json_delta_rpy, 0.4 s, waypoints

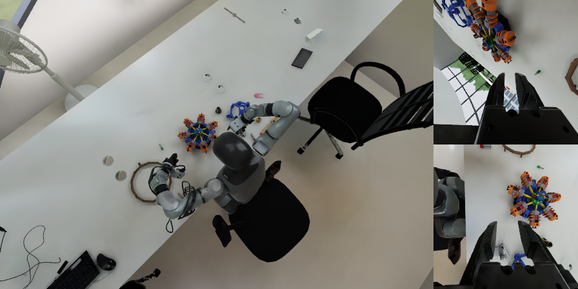R 175 -132 174, 16 62 -77, 99 -8 13, 35. L 285 169 151, 42 -63 -65, 11 75 -66, 17. Camera -76 196 1235, 23 -20 -95, -68 -74 -1

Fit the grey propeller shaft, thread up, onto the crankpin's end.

{"right": {"position": {"x": -24.4, "y": -50.9, "z": -27.2}, "rotation": {"roll": -12.8, "pitch": 3.9, "yaw": 13.3}, "grip": 0.39}, "left": {"rotation": {"roll": -0.1, "pitch": 0.0, "yaw": 0.0}}}
